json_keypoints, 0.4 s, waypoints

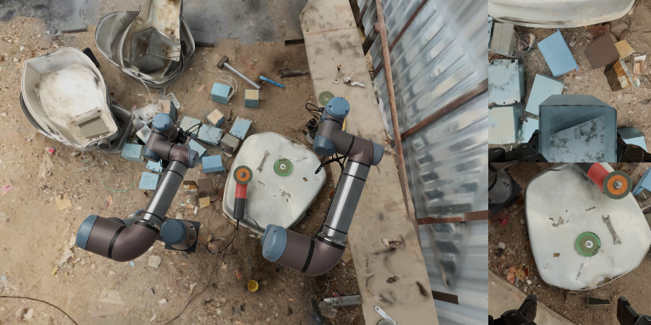R 446 -279 424, -1 0 -100, 71 71 -1, 88. L 417 374 218, 2 2 -100, -97 23 -2, 75. Camera -58 -27 1615, 30 4 -95, 13 -99 0
{"right": {"points": [447.3, -278.2, 543.6, 408.4, -316.8, 424.0, 484.5, -240.7, 423.2]}, "left": {"points": [414.2, 371.5, 337.7, 370.8, 384.4, 216.9, 462.8, 362.8, 218.6]}}

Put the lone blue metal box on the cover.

{"right": {"points": [447.1, -278.2, 543.6, 408.4, -316.6, 423.9, 484.4, -240.6, 423.3]}, "left": {"points": [435.4, 190.6, 332.2, 415.2, 203.3, 211.5, 464.3, 179.9, 213.1]}}
